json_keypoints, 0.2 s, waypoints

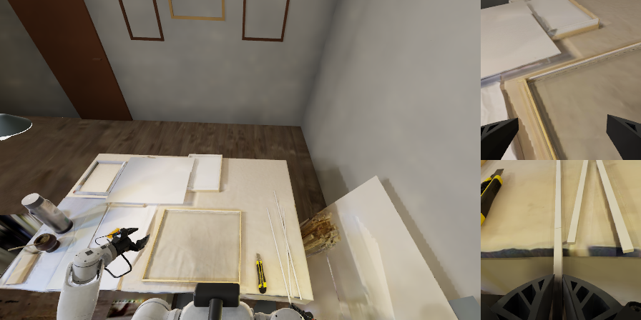R 113 -316 2, 79 27 -55, 14 -96 -26, 7. L 361 406 192, 75 -32 -57, -40 -92 -1, 80. Camera -60 -45 1136, 71 -1 -71, 2 -100 3
{"right": {"points": [18.1, -347.4, 68.2, 111.0, -302.8, 5.2, 114.7, -328.2, -1.7]}, "left": {"points": [270.8, 444.6, 260.9, 341.3, 360.3, 191.4, 381.2, 451.9, 192.6]}}

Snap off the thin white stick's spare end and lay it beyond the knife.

{"right": {"points": [18.9, -349.3, 72.6, 111.5, -306.3, 8.8, 114.6, -325.4, 3.6]}}
